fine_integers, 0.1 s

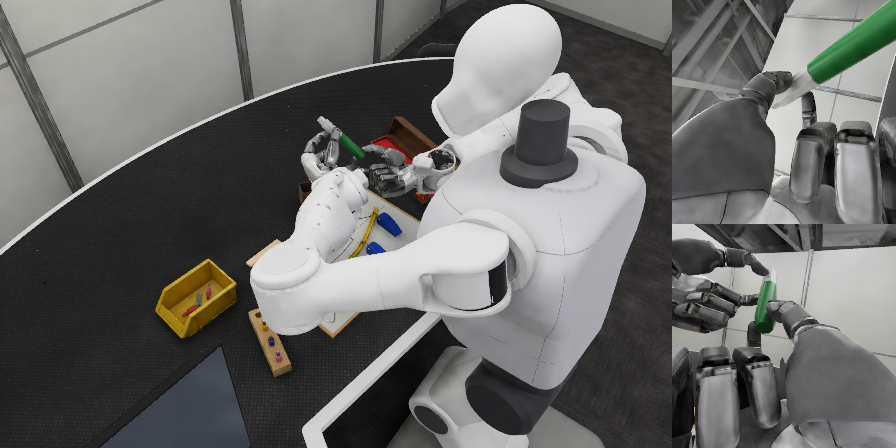R 459 -67 271, 44 52 73, -20 -74 65, 19, tips -50 -83 194, -48 -111 195, -28 -79 95, -8 -80 88, 11 -87 81. L 515 -26 334, 32 -91 26, 74 7 -67, 17, tips -46 86 188, -47 114 190, -26 85 90, -5 87 85, 13 92 75. Camera -201 729 1111, 47 -50 -73, -73 -68 0
45940,-6682,27114,5125,9105,25948,1866,-4967,-8295,19394,-4776,-11069,19471,-2808,-7880,9456,-753,-8035,8825,1125,-8652,8085,51492,-2617,33407,3533,14760,-16634,1686,-4605,8625,18779,-4676,11449,18998,-2648,8474,9045,-499,8723,8466,1262,9237,7512

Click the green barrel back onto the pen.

45961,-6649,27272,5112,9027,25990,0,-4988,-8254,19412,-4767,-11046,19463,-2810,-7884,9452,-753,-8033,8826,1125,-8652,8084,51421,-2674,33429,3593,14757,-16694,4216,-4671,8504,18836,-4716,11556,19032,-2648,8474,9045,-499,8723,8466,1261,9239,7510
